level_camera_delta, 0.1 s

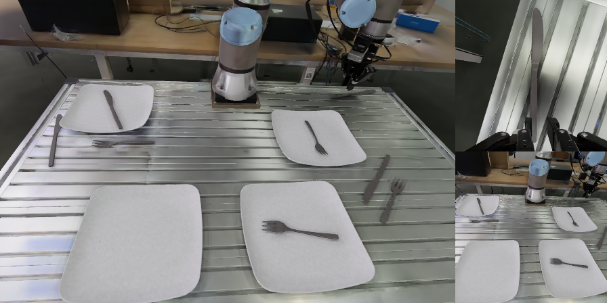R 454 428 787, -1 100 0, 36 0 -93, 23. Camera 483, 5 71 70, 100 -7 0

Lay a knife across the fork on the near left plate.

R510507505500501500499
